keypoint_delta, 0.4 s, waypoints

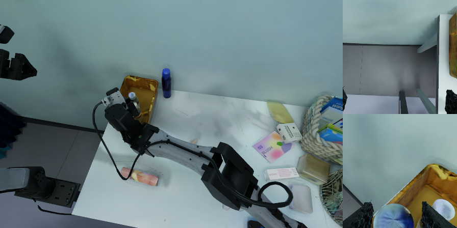R -203 570 378, -44 30 84, 87 -10 49, 48. L -439 387 366, 8 87 48, 99 -1 -16, 94. Camera 710, 0 87 50, 100 0 0

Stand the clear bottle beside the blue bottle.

R500500500536495521462504478 L500500500
